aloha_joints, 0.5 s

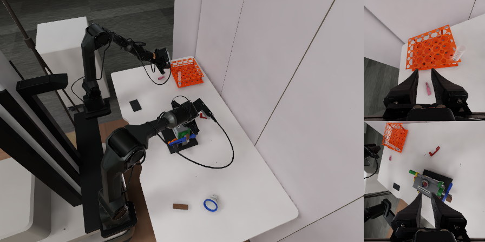R joints 23 105 -83 29 54 -9, 366 -50 198, 14 52 -84, 37 -82 -44, 21. L joints 17 105 -54 12 -7 18, 450 438 127, 72 20 -66, -8 -93 -36, 29. Camera 134 -627 959, 22 58 -78, 93 -36 0
[0.289, 1.838, -0.940, 0.212, -0.114, 0.317, 0.29, 0.398, 1.828, -1.445, 0.508, 0.937, -0.158, 0.22]

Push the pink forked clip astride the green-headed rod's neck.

[0.572, 2.004, -0.571, 0.486, -0.695, -0.146, 0.30, 0.398, 1.828, -1.445, 0.508, 0.937, -0.158, 0.21]
